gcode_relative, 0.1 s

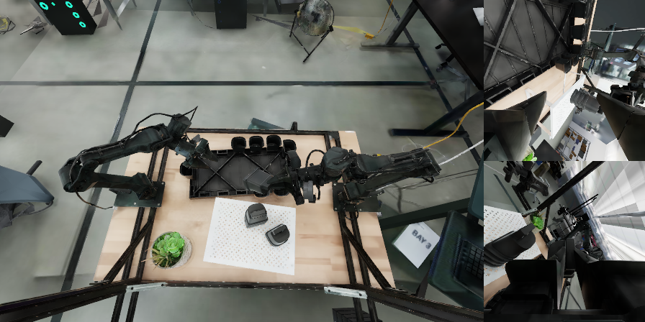R -58 -65 372, -17 97 -19, 49 25 84, 11. L 74 151 223, -28 -81 -51, 2 -53 85, 79. Camera -257 21 941, 43 1 -90, 2 -100 0

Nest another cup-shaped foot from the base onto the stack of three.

T1 G91 G1 X-16.9 Y-9.8 Z6.5 A-6.1 B5.7 C-1.5 S0.0
T2 G91 G1 X5.0 Y19.9 Z-15.5 A8.1 B-2.1 C1.9 S79.6
